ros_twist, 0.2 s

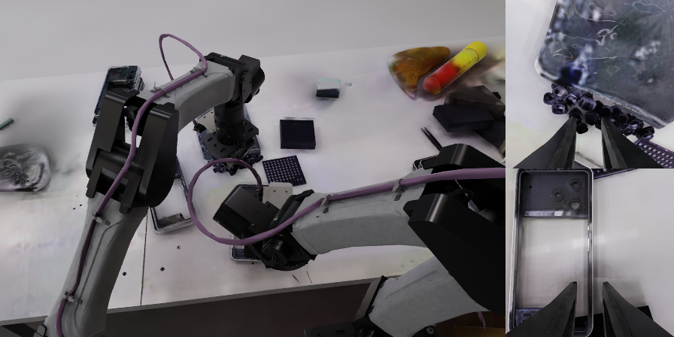R 209 -97 27, 50 -8 -86, -17 -98 0, 22. L 401 -43 23, 1 -1 -100, 58 -81 1, 21. Camera -123 -8 706, 59 -9 -81, -14 -99 0

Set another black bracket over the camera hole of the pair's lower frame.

right_twist: {linear: {x: 0.000, y: 0.003, z: -0.004}, angular: {x: 0.00, y: 0.00, z: 0.00}}
right_gripper: {position: 0.022}
left_twist: {linear: {x: 0.001, y: 0.002, z: -0.008}, angular: {x: 0.00, y: 0.00, z: 0.00}}
left_gripper: {position: 0.022}
